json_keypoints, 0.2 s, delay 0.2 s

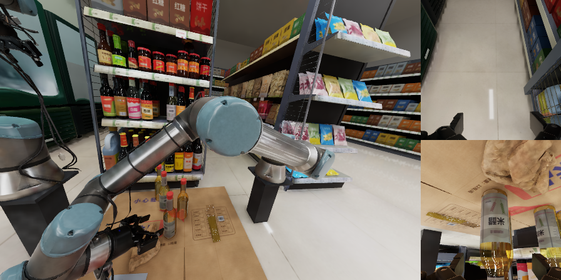R -84 69 148, 64 -64 -43, 71 70 0, 87. L 369 713 717, 48 0 -88, 0 -100 0, 88. Camera -461 -25 641, 92 -23 -31, -21 -97 10
{"right": {"points": [-160.7, 146.5, 198.8, -122.5, 31.6, 147.6, -46.1, 106.9, 147.9]}, "left": {"points": [311.5, 712.9, 822.6, 369.2, 658.8, 717.5, 369.2, 766.4, 717.3]}}

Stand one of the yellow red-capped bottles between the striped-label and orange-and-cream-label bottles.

{"right": {"points": [-117.9, 103.1, 153.7, -75.8, -8.2, 103.4, -7.7, 58.9, 103.0]}}
